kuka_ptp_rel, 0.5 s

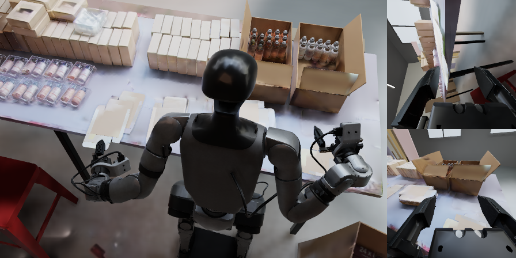R joints 14 -16 -71 -39 22 48 79, 174 -282 164, 90 37 -25, 37 -93 -3, 80. L joints 35 19 66 33 89 -60 41, 20 401 -13, 88 35 -32, -29 -12 -95, 64. Camera -481 -44 1034, 53 14 -84, 26 -97 0

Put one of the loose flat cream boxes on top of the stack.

L: PTP_REL {A1 -6.38, A2 7.23, A3 -8.24, A4 19.14, A5 10.24, A6 7.37, A7 34.47}
L: GRIP(16.3)
